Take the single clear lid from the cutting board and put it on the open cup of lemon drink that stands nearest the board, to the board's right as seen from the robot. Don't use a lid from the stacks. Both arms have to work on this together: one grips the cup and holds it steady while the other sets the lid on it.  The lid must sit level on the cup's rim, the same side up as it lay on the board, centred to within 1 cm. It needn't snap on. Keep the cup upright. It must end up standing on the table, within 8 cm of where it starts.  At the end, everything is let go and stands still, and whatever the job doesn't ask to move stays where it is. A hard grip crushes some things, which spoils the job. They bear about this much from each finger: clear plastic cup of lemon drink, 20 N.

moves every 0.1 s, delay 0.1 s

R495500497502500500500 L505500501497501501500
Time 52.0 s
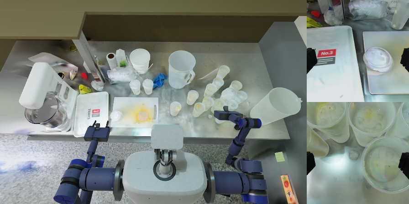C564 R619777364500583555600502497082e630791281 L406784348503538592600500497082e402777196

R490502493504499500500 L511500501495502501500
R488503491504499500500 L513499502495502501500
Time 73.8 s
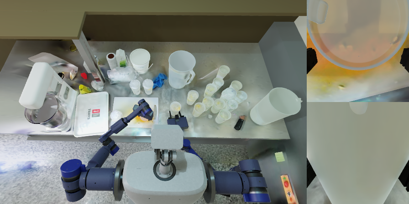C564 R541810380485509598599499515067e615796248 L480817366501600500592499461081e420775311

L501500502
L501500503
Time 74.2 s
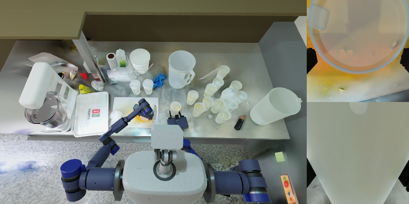C564 R541810380485509598599499515067e615796248 L480817367501600500592499461081e420774312

L501500503
L502500503
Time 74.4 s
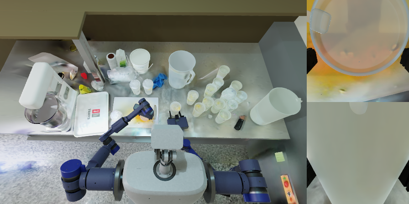C564 R541810380485509598599499515067e615796248 L480817368501600500592499461081e421774312

L502500503
L501500503
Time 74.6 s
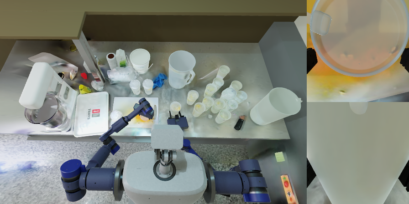C564 R541810380485509598599499515067e615796248 L481817368501600500592499461081e421774313

L501500502
L501500502
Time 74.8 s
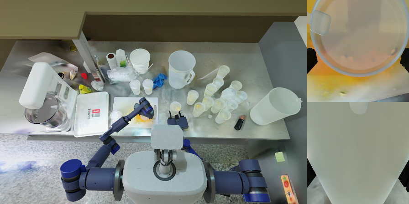C564 R541810380485509598599499515067e615796248 L481817369501600500592499461081e421773313

L501500502
hold
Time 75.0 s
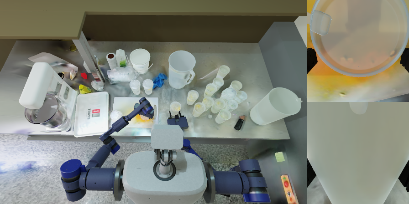C564 R541810380485509598599499515067e615796248 L481817369501600500592499461081e421773313

hold
hold
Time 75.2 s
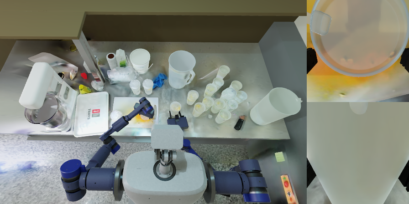C564 R541810380485509598599499515067e615796248 L481817369501600500592499461081e422773313

hold
L500500500500500500495
L499500500500500500495
L500500500500500500494
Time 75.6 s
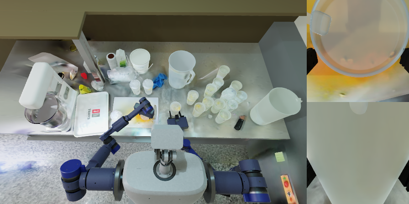C564 R541810380485509598599499515067e615796248 L481817369501600500592499461080e422773313

L500500500500500500495
L500500500500500500495
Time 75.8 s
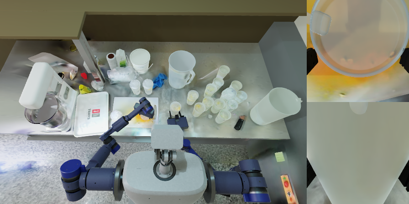C564 R541810380485509598599499515067e615796248 L481817369501600500592499461080e422773313

L500500500500500500507
hold
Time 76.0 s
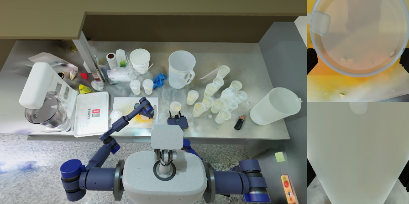C564 R541810380485509598599499515067e615796248 L481817369501600500592499461080e422773313

hold
hold
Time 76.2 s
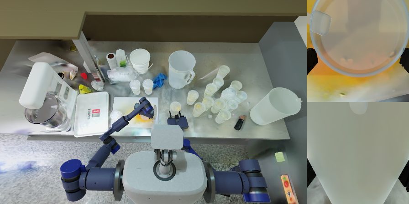C564 R541810380485509598599499515067e615796248 L481817369501600500592499461080e422773313

L500499500
L500497500
L500496500
L500496500
L500498500
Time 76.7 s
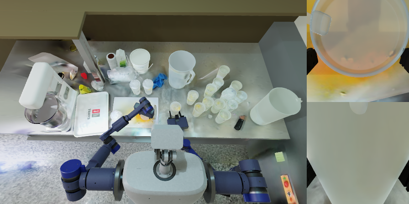C564 R541810380485509598599499515067e615796248 L481816369500600500592500461080e422773314

hold
hold
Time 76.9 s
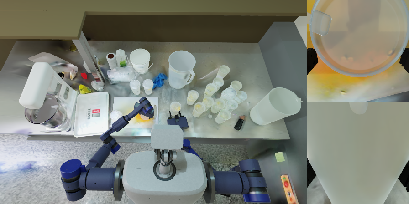C564 R541810380485509598599499515067e615796248 L481816369500600500592500461080e422772314

hold
L500492500
L500484500
L504475501500502500500
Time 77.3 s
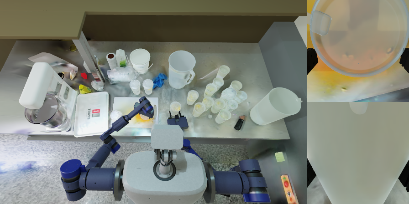C564 R541810380485509598599499515067e615796248 L481814369500600500592500460080e422772315

L508469501501504499500
L513465502502506499500
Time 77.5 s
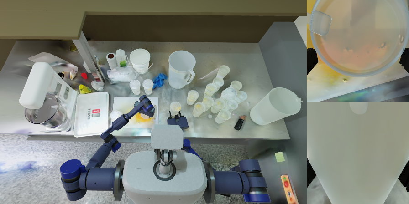C564 R541810380485509598599499515067e615796248 L482808369501600500591499459080e423770316

L516463502502508499500
L519462502502509498500
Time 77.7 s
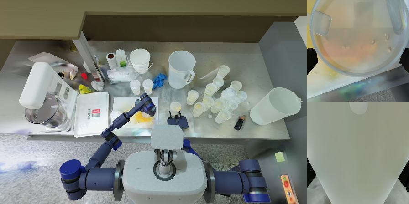C564 R541810380485509598599499515067e615796248 L485801370501600501589499455080e425767319

L521462502502509498500
L521464502503510498500
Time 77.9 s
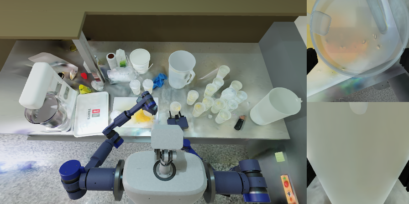C564 R541810380485509598599499515067e615796248 L489793370503600502586498449080e428763322

L521465503503510498500
L512480502501505499500
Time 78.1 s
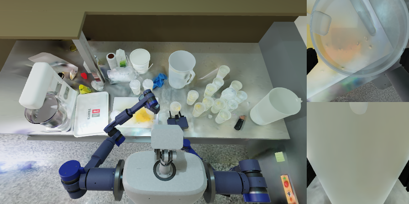C564 R541810380485509598599499515067e615796248 L495784370505600504580498441080e432758325

L504494500
Le496498503
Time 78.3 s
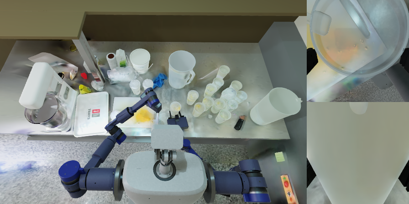C564 R541810380485509598599499515067e615796248 L496782371506600505580498440080e433757326

Le496498503
hold
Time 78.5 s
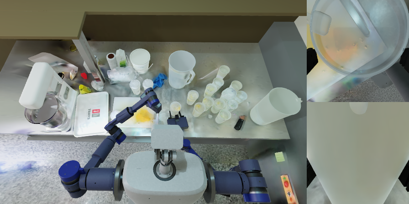C564 R541810380485509598599499515067e615796248 L496782370506600504580498439080e433756326

hold
hold
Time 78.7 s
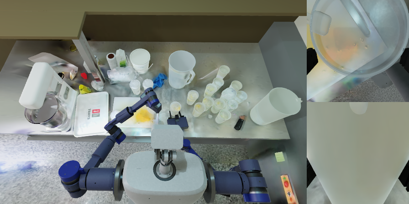C564 R541810380485509598599499515067e615796248 L496782370505600504580498439080e432756326

L511500502501503499500e504496502
L539499504502511497500e519487503
L567498506503520496500e536476504
